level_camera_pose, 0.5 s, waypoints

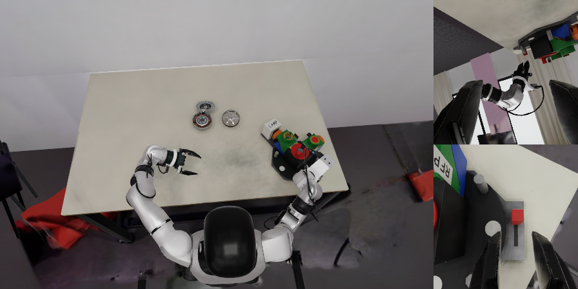R 405 963 411, 58 70 42, 58 1 -82, 30. L -75 894 419, 84 54 -2, 21 -30 93, 59. Camera 1049, 0 87 50, 100 0 0
R601741353558570542558501418030 L481723355584554498521470593059

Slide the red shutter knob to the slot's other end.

R608753357557572540557500418030 L481723355584554498522470593060
